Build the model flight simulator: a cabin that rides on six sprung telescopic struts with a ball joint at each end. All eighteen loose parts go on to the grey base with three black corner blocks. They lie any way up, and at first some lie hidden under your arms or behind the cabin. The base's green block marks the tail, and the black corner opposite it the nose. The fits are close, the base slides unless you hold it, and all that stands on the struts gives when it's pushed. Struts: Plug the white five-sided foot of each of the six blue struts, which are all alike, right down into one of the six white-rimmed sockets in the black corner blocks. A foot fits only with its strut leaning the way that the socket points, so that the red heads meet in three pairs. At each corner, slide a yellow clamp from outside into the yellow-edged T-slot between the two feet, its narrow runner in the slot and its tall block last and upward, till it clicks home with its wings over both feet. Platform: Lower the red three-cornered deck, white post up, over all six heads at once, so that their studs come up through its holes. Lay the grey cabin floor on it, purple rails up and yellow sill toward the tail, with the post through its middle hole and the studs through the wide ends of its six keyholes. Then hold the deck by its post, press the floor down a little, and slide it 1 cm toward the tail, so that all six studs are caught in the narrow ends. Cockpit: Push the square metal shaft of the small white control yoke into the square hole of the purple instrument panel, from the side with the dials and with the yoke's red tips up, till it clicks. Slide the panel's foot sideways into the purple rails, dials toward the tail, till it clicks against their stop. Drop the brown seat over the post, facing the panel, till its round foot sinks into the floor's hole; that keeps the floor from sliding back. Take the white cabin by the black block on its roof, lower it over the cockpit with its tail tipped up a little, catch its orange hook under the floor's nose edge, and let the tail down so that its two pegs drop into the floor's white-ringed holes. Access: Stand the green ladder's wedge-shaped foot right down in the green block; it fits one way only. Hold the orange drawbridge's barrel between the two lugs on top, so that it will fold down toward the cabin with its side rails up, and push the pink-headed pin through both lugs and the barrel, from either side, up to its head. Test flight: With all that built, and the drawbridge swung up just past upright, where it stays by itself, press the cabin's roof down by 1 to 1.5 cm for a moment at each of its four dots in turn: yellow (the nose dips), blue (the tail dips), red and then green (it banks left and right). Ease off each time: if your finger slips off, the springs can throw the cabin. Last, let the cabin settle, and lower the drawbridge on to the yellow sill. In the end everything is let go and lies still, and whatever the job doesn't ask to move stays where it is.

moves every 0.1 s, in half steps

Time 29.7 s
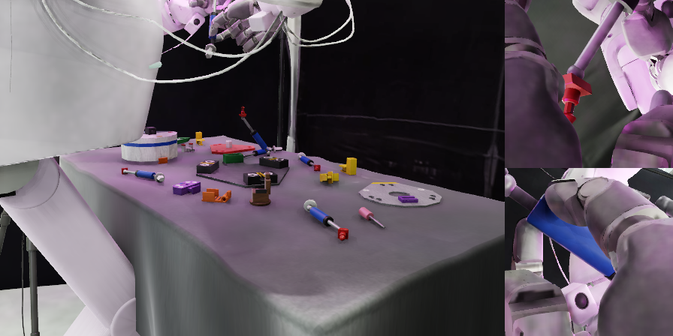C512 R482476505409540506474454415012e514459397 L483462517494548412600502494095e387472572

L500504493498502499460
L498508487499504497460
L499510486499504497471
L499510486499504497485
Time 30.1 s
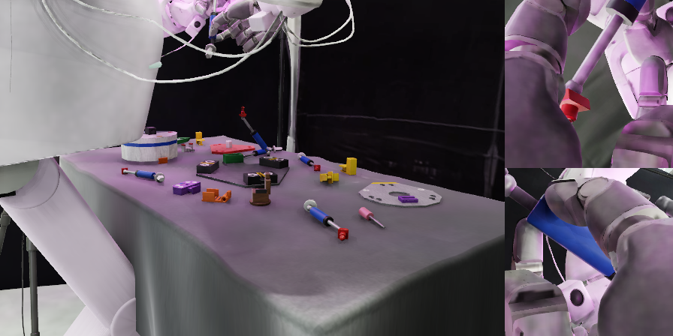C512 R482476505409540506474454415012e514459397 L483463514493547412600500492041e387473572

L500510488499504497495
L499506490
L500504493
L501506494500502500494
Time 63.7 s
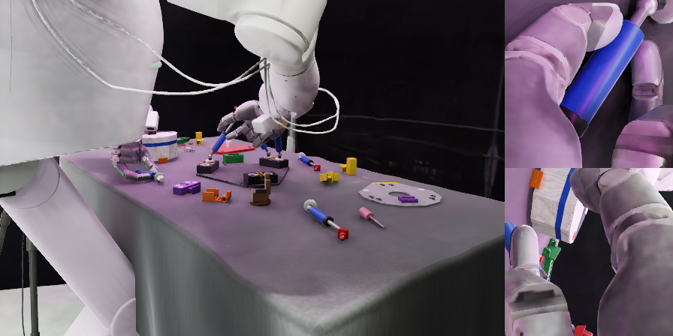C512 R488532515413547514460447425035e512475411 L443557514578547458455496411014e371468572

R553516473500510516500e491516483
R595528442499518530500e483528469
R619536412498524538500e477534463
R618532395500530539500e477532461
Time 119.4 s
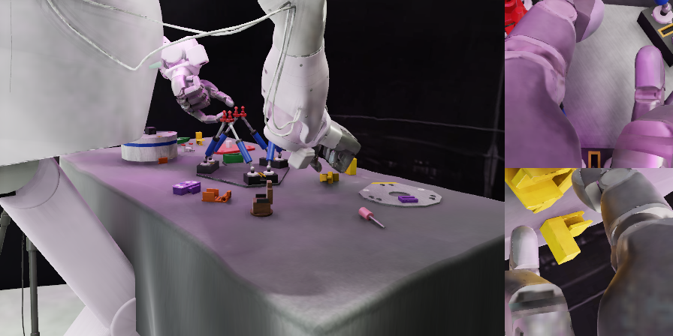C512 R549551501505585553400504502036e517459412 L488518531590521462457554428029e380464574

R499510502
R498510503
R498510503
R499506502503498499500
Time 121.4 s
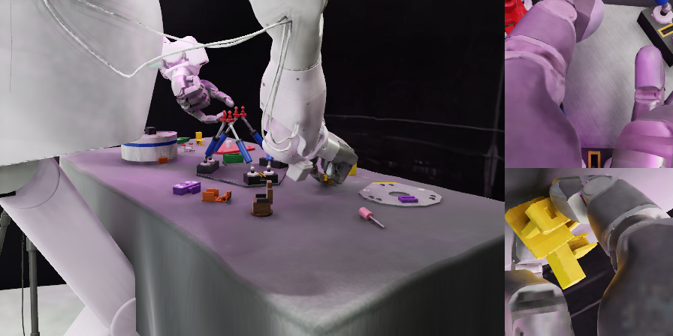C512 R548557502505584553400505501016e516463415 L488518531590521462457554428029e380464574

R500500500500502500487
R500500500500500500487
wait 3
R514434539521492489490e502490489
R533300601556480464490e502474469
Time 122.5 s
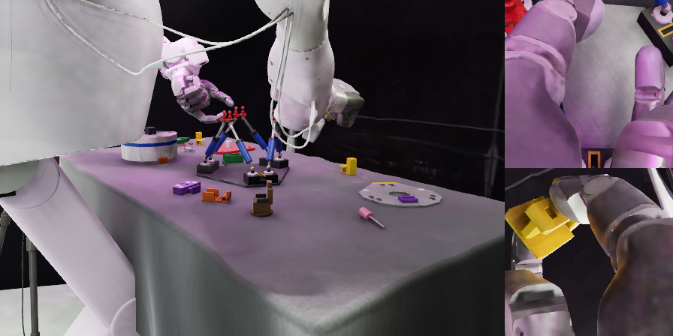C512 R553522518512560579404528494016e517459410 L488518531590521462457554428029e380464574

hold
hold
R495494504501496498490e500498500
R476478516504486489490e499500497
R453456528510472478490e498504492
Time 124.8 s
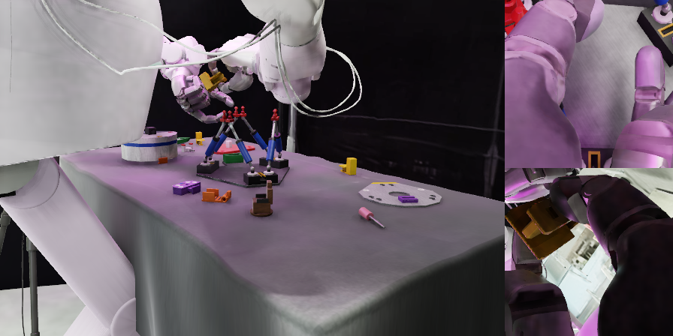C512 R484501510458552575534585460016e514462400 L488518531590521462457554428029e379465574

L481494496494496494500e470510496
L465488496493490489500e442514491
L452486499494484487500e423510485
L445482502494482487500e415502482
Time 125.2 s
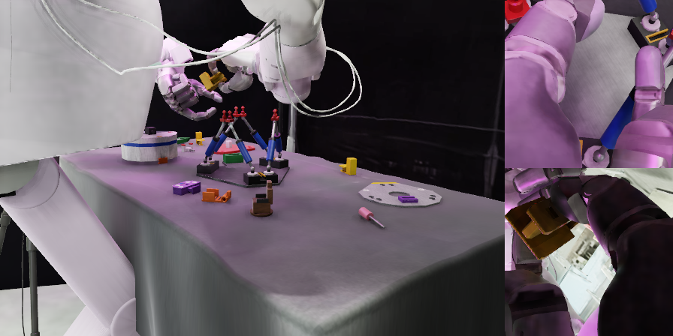C512 R484501510458552575534585460016e514462400 L480514530594511469468554422029e367466572

L442480503497484489500e419490480
L445480502501486494500e430478482
L456484500502488497500e446476485
L475492499502494497500e470484492
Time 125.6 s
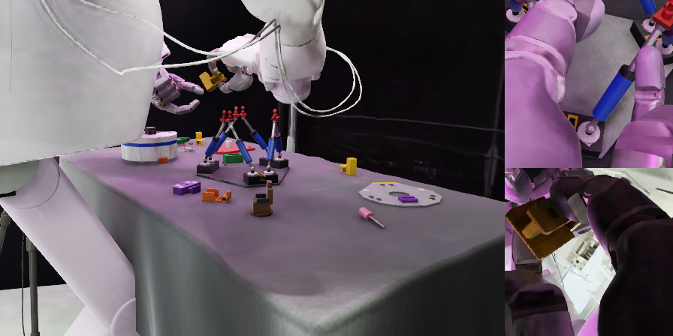C512 R484501510458552575534585460016e514462400 L471510530597506478478555420030e354463568

L490500501e490494497
hold
hold
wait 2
L501498491495500501500e501504498
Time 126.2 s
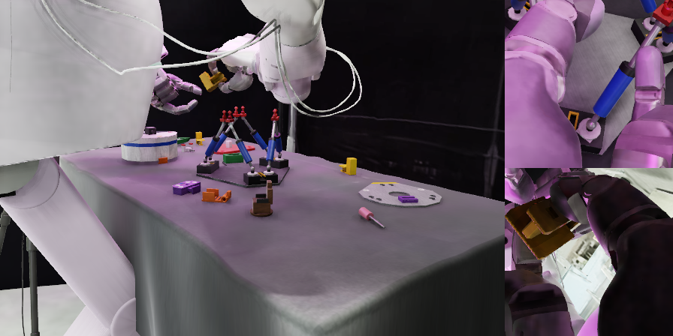C512 R484501510458552575534585460016e514462400 L469510530597505478479555419030e353463568

L500498472478502506500e504520498
L500494449457506510500e507538492
L500486437441506509500e505554487
L499474439431502510500e500562477
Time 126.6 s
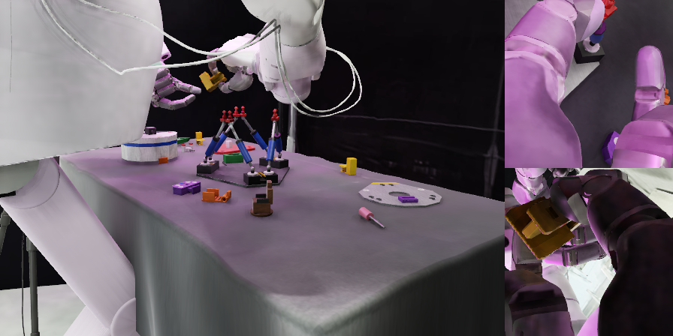C512 R484501510458552575534585460016e514462400 L469507519596502474474521406030e353471565

L497466454425500509500e492566467
L496460475426496507500e484562460
L494462494434492505500e479552457
L493472508448492502500e480538463
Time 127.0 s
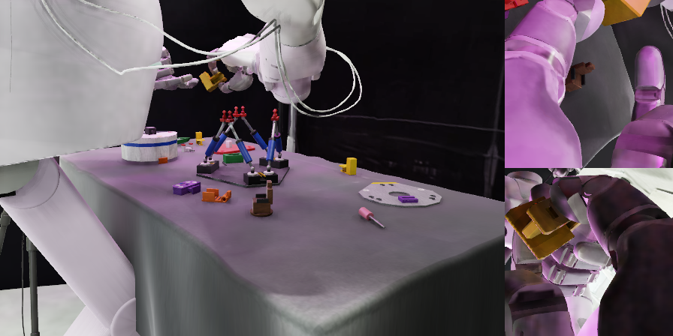C512 R484501510458552575534585460016e514462400 L469499515597494478477471407030e350483558

L495484509468496502500e486522476
L498494503488498500500e496508491
hold
hold
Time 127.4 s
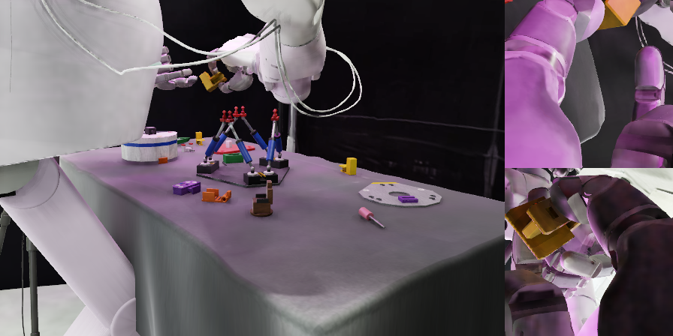C512 R484501510458552575534585460016e514462400 L468497516598492480479462410030e349486555

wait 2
L506504497500500500509
L514506492499502502509
L516504493
L513502494e514498511
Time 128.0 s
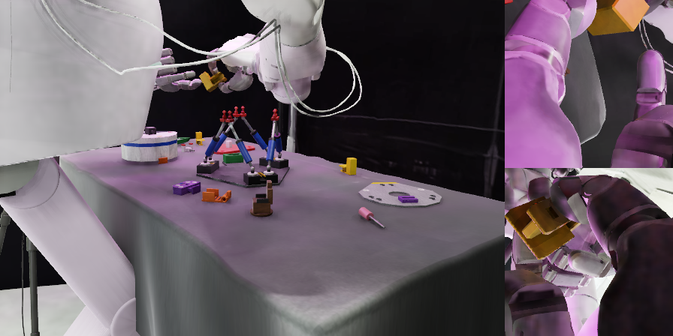C512 R484501510458552575534585460016e514462400 L471499515598492480478461410037e351488555

L513502494e515494514
L513502498
L511502497
L509502496
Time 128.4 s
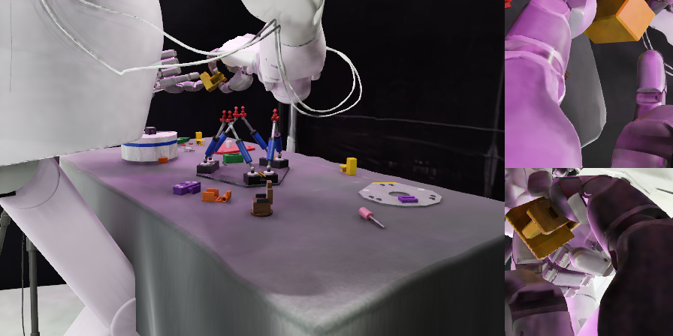C512 R484501510458552575534585460016e514462400 L473499514598492480478461410037e354488556

L509500496
L509500496e512492512
L506500497e510488515
L504500500500500500495
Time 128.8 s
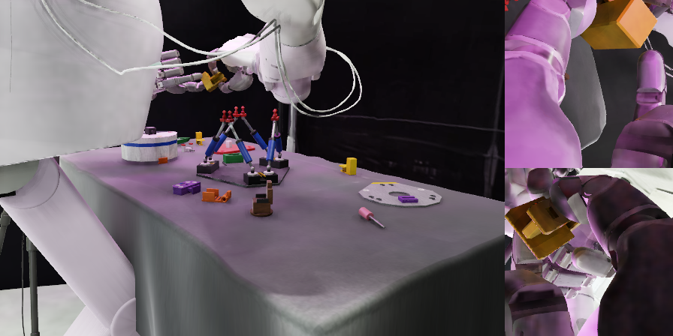C512 R484501510458552575534585460016e514462400 L475500513598492480478461410037e356488557

L505502499500500500495
L506502497
L506502497
L506502497
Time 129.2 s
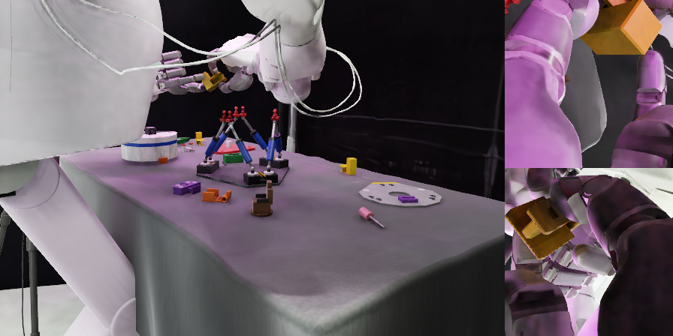C512 R484501510458552575534585460016e514462400 L476500513598492480478461410035e357489557

L506502497e508492510
L506502497e509490512
L506500501
L505498499500500500490
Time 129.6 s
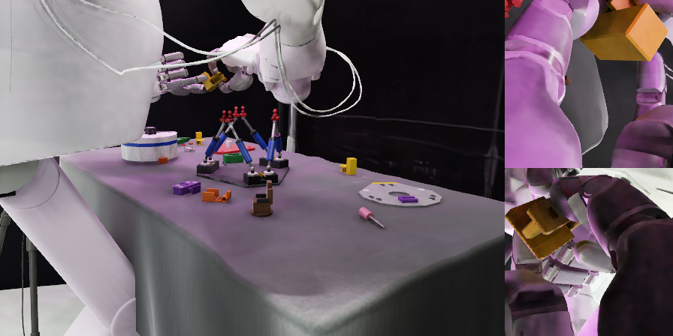C512 R484501510458552575534585460016e514462400 L477501512598493480478462410032e359488559

L505498499500500500490
L503500499500500500488
L503500499500500500491
L503498499500500500482
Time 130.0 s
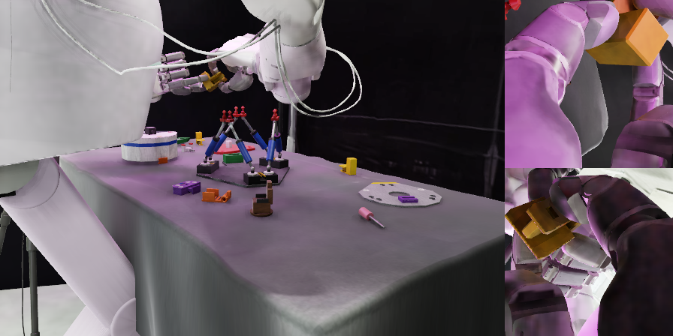C512 R485501510459552575534585460016e514462400 L478500512598493479478462410017e359489559

L500498500500500500486
L500500500500500500486e502490508
L500500500498500499486e502490508
hold
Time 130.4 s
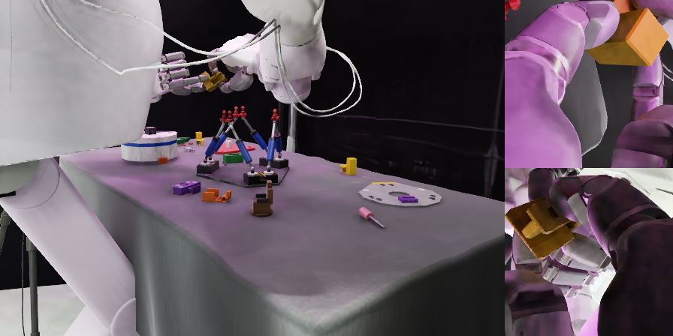C512 R485501510459552575534585460016e514462400 L478500512598492479478461410017e360488559

hold
hold
R500500500500500500527
R500500500500500500527
R498498499500500500518
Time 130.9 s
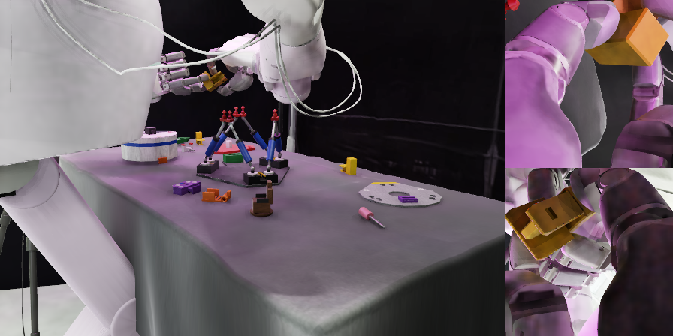C512 R484501510458552575534585460035e514462399 L478500512598492480478461410017e360488560

R498498496
hold
hold
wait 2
R495484481e494490478
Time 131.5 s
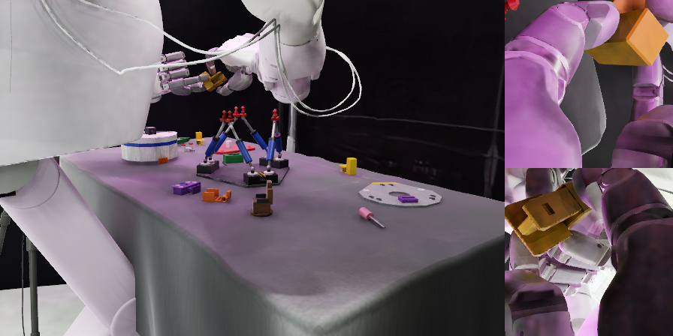C512 R484500509458552575534585460037e514461398 L478500512598492479478461410017e360488560

R483458446e483474439
R481454442e479472434
R493478473e489486468
R500496496
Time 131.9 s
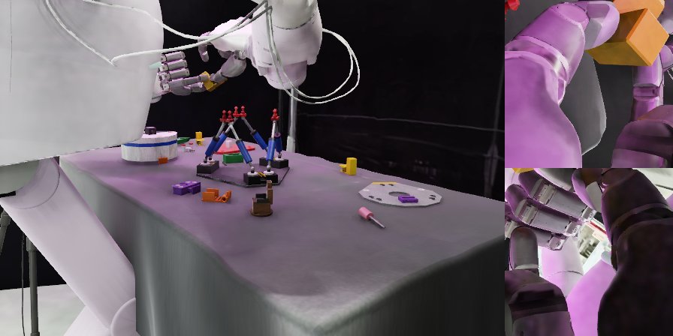C512 R481493501459552575534585460037e511457389 L478500512598492480478461410017e360488560

hold
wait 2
R556484515500514500500e503488499
R661444537504542498500e503464499
R677428535506546497500e503460499
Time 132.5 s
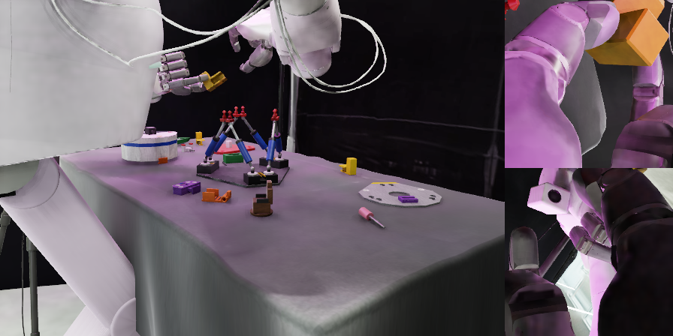C512 R502486506474551582526586456037e511454389 L478500512598492480478461410017e360488560

R583460512504520498500e501482498
R513494501
hold
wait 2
R511510509496506507500e503504506
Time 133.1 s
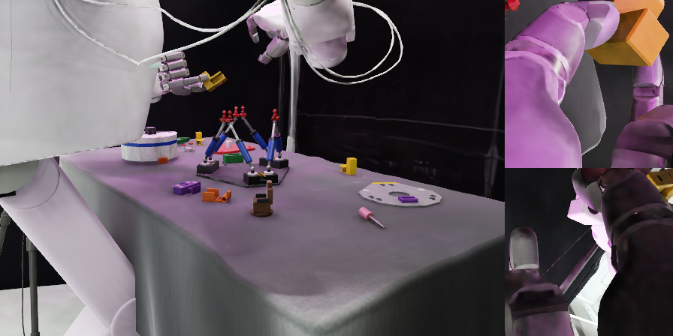C512 R508483506479550584525586455037e511452389 L478500512598492480478461410017e360488560

R537538531484518523500e511514525
R563580554469532540500e517528550
R577622566459542554500e518544568
R574658567451548564500e513558580
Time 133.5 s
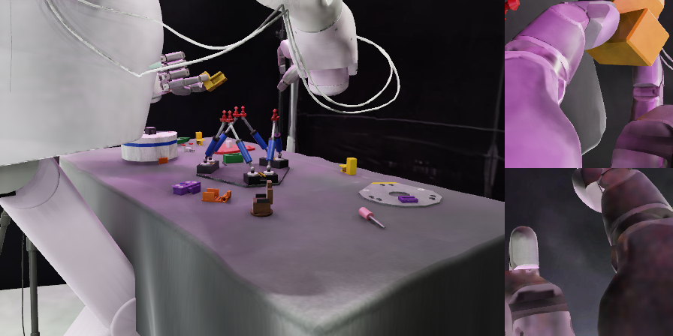C512 R524505519481564574479571433037e514459400 L478500512598492480478461410017e360488560

R556684554446548563500e504566584
R531688537446544561500e495568579
R507672520450536554500e487564569
R490636508462526540500e486552552
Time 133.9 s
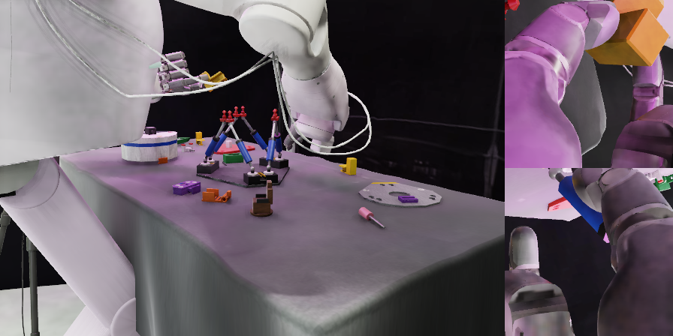C512 R531543525470579553435523428037e514472416 L478500512598492480478461410017e360488560

R486580504477516523500e489532531
R492528502492506509500e496510511
hold
hold
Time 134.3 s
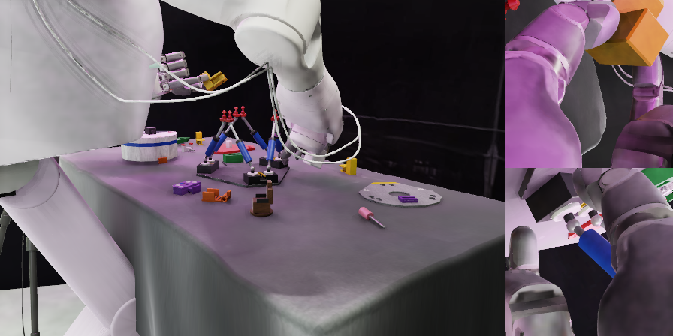C512 R529550525466580549430513430037e512476419 L478500512598492480478461410017e360486560

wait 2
L493518508504500509490e495486509
L472566532515502530490e487452525
L439608571524500549490e474416536
L416618606526494557490e463400531
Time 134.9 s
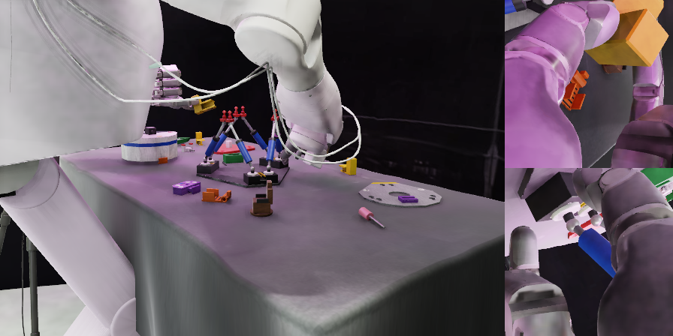C512 R529550525466580549430513430037e512476419 L469517523596521481488468406017e356476565

L411596612523490551490e464408518
L433554581516492532490e473438507
L473518533506496513490e488476500
L495502504
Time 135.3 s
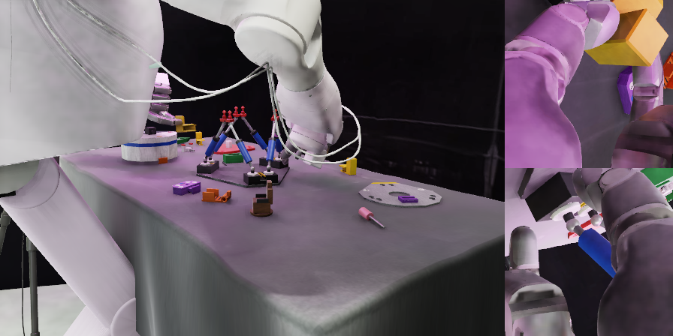C512 R529550525466580549430513430037e512476419 L458528536590542488499475403017e352465567

hold
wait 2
L502528501506502501490e511512502
L507592504525510505490e534536506
L509630501540518507490e553550508
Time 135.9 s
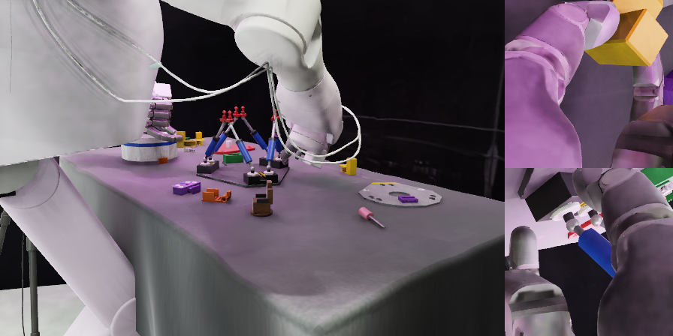C512 R529550525466580549430513430037e512476419 L458541537588546489494489401016e356469567

L508598498532516505490e545536506
L505538499513508501490e521514503
L503506499
hold
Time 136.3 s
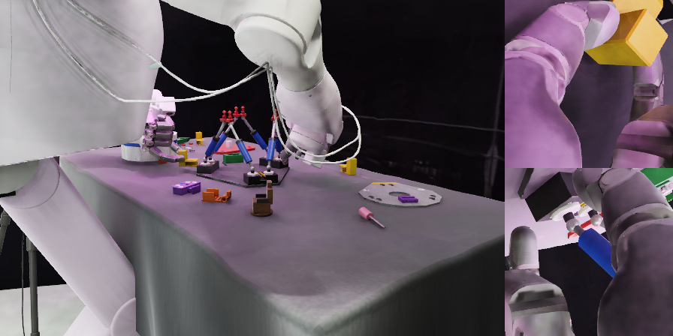C512 R529550525466580549430513430037e512476419 L459550537587548489489499401016e361473568

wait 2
R497506501 L503500499
R497512501 L504500500
R495512501 L504500500
R495510501 L504498498497502501490
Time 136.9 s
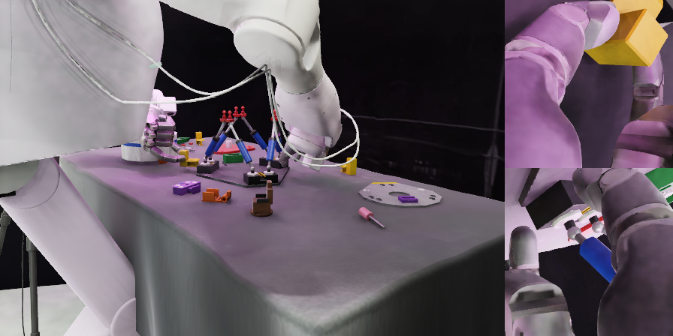C512 R529552526466580549430513430037e512477420 L460550537587548489488498401016e361473568

R497508501
R498508499 Le509490508
R497508501 Le509488508
R497508501 L502498504
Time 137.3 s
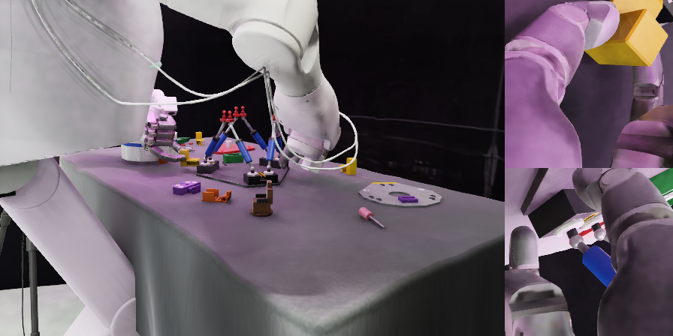C512 R528553526466580549430513430037e512478421 L460550537587548488488498401016e362472569

R497508501
R497508501
R496508500
R497506501
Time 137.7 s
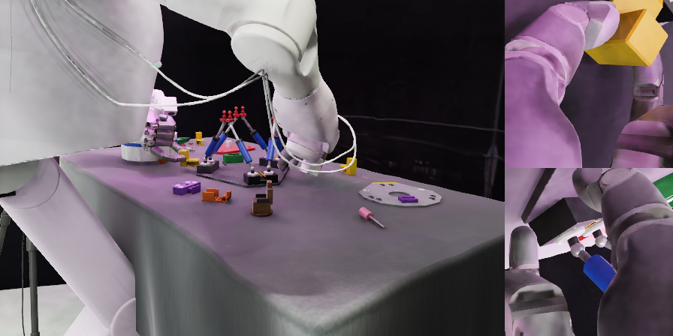C512 R528555526466580549430513430037e511478421 L460550537587548488488498401016e363472569

R497506501 L504500500
R498504499 L507500500e512490507
R500504500 L506500497e514490508
L506498501
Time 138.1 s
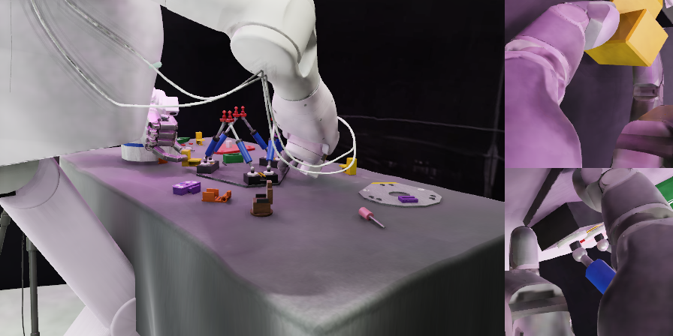C512 R528556526466580549430513430037e511479422 L461550536587548488488498401016e365471570

R498502499 L504500500
R500504500 L505500499
R500504500 L506500497
L504500498
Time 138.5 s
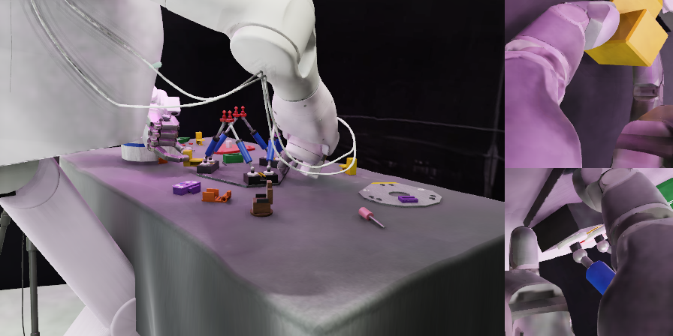C512 R528556526466580549430514430037e511479422 L462550536587548488488497401016e365471570

hold
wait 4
L505500499
L510500499
L510500499
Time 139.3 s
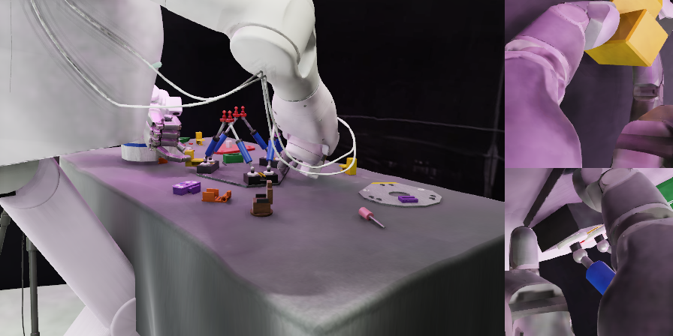C512 R528556526466580549430514430037e511479422 L463550536587548488488497401016e366471570

L510500499
L508500498
L508500498
L508500498e515490506
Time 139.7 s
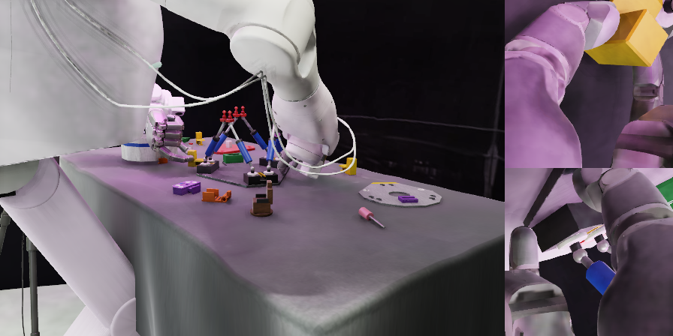C512 R528556526466580549430514430037e511479422 L465550535587548488488497401016e368472570

L507500500e517488507
L507500500
L507500500
L507500500
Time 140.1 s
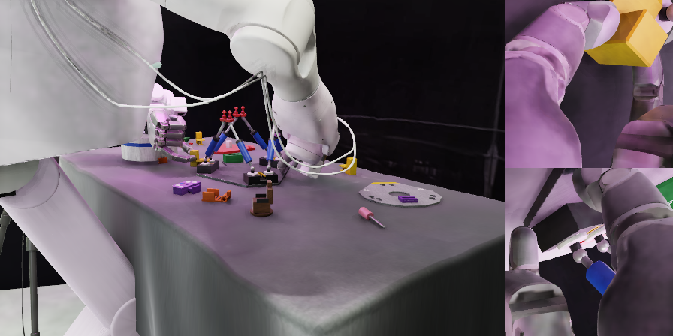C512 R528556526466580549430514430037e511479422 L467550535587548488488497401016e370471571

L505500499
L505500499
L507502500
L507502500e516492505
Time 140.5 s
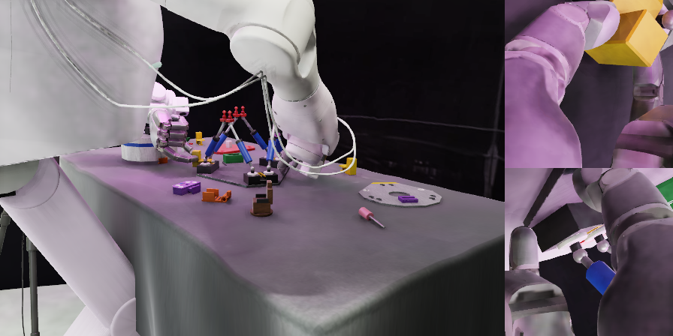C512 R528556526466580549430514430037e511479422 L468550535587548488488497401016e372471571

L505500499e518488506
L504500500
hold
hold
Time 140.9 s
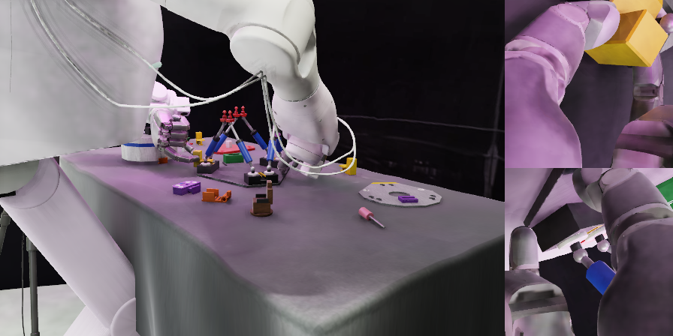C512 R528556526467580550430514430037e511479422 L469550535587548488488497401016e373470572

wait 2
R498500499 L502500501500500500514
R498496499 L502500501500500500509
L500500500500500500517
L500500500500500500512
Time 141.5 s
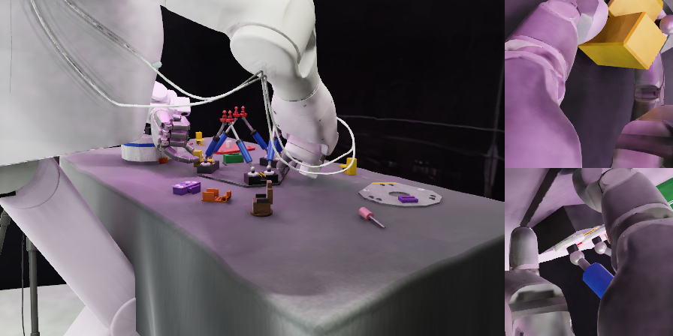C512 R527556526466580549430513430037e511479422 L469550535587548488488497401028e374470572

L497498501500500500506
L495498501
Le505490503
Le507490504
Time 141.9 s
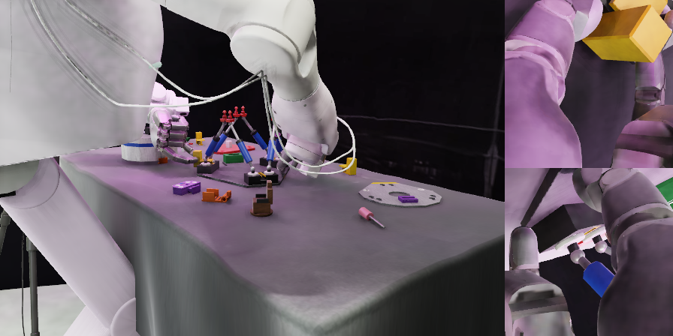C512 R527556526466580549430513430037e511479422 L468550535587549488488497401031e374469572

L503496499
hold
hold
hold
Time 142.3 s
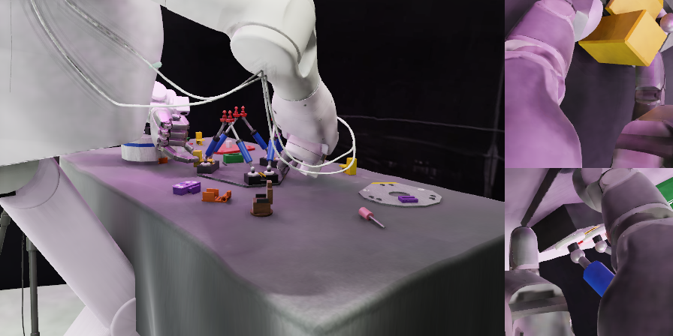C512 R527556526466580549430513430037e511479422 L469550535587548488488497401031e373468572

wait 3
L487494499e480500498
L459480499e445496491
L452480502e441492490
L476492505e471496494
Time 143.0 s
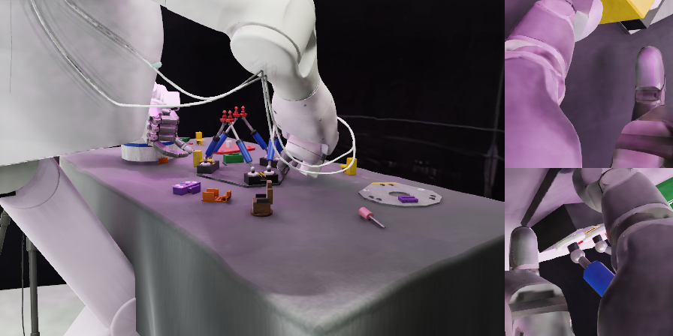C512 R527556526466580549430513430037e511479422 L462546534587548488488497401031e366468571

L495500504
hold
hold
hold
L502492529505496491500e489494498
